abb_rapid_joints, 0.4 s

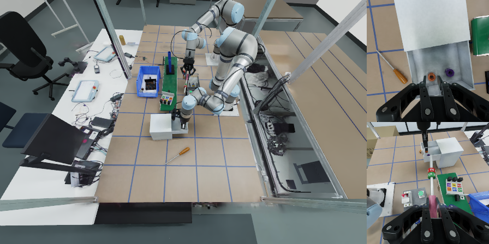R joints 132 -67 86 -133 -72 -36, 397 284 265, 7 50 -87, 99 -14 0, 21. L joints -37 -98 -113 -56 86 58, 428 682 150, 8 -1 -100, -10 -99 0, 35. Camera 461 1142 1032, -4 -49 -87, -100 0 5
T_ROB_R: MoveAbsJ [132.0,-66.8,85.8,-133.2,-71.5,-35.5], vmax, fine, tool0;
T_ROB_R: g_MoveTo 20.6;
T_ROB_L: MoveAbsJ [-37.1,-98.1,-112.9,-56.3,85.6,58.0], vmax, fine, tool0;
T_ROB_L: g_MoveTo 34.8;

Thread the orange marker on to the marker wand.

T_ROB_R: g_MoveTo 0.3;
T_ROB_L: MoveAbsJ [-37.1,-98.7,-113.6,-54.9,85.6,58.1], vmax, fine, tool0;
T_ROB_L: g_MoveTo 35.2;
